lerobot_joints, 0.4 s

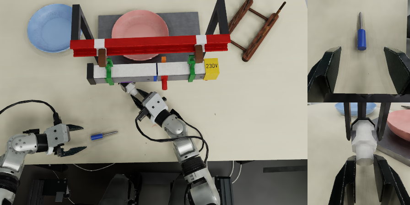R joints -36 -5 17 26 10 8 23, 389 39 53, 67 73 -17, 74 -68 1, 20. L joints -22 77 -35 14 -47 -15 -62, 253 195 45, 22 -79 -57, -96 -27 0, 53. Camera 136 -21 830, 28 1 -96, 2 -100 0
{"right_j1.pos": -36.4, "right_j2.pos": -5.4, "right_j3.pos": 17.3, "right_j4.pos": 25.8, "right_j5.pos": 9.5, "right_j6.pos": 7.6, "right_j7.pos": 22.9, "right_grip.pos": 21, "left_j1.pos": -21.5, "left_j2.pos": 77.4, "left_j3.pos": -35.5, "left_j4.pos": 14.3, "left_j5.pos": -46.9, "left_j6.pos": -14.8, "left_j7.pos": -61.6, "left_grip.pos": 58}

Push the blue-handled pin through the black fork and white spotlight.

{"right_j1.pos": -35.9, "right_j2.pos": -6.3, "right_j3.pos": 16.9, "right_j4.pos": 19.9, "right_j5.pos": 10.5, "right_j6.pos": 13.1, "right_j7.pos": 22.5, "right_grip.pos": 0, "left_j1.pos": -21.5, "left_j2.pos": 77.4, "left_j3.pos": -35.5, "left_j4.pos": 14.3, "left_j5.pos": -46.9, "left_j6.pos": -14.8, "left_j7.pos": -61.6, "left_grip.pos": 59}
